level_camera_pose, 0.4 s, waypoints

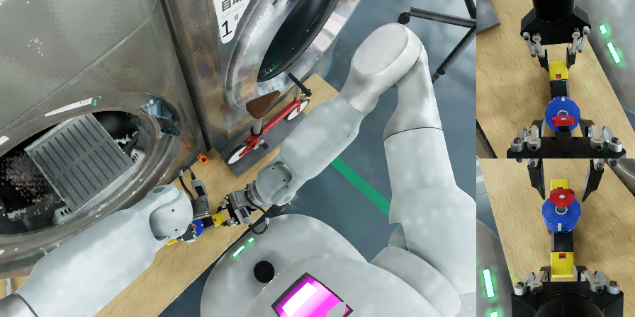R -57 918 96, -48 86 -18, -36 -1 93, 37. L -139 848 66, 0 100 -1, 28 -1 -96, 54. Camera 1180, 0 95 31, 100 0 0
R486730274452586482464499593037 L465712267500600499528499404054

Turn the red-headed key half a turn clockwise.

R486730274452586481463500593021 L465712267501600499528499404018
